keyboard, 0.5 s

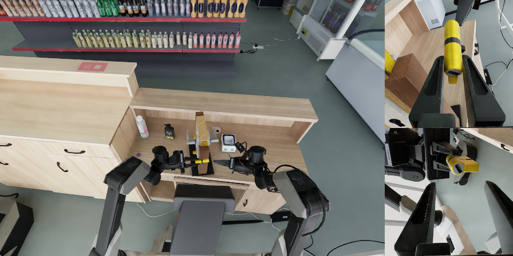R 110 705 401, -93 20 30, 31 88 37, 47. L 18 725 414, 99 2 10, 9 32 -94, 17. Camera 1013, 0 76 65, 100 0 0

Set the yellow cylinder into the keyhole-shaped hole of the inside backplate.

R> a37 f21 w19 k1 e11 l7 L> a52 f38 w31 k7 q1 j6 x17
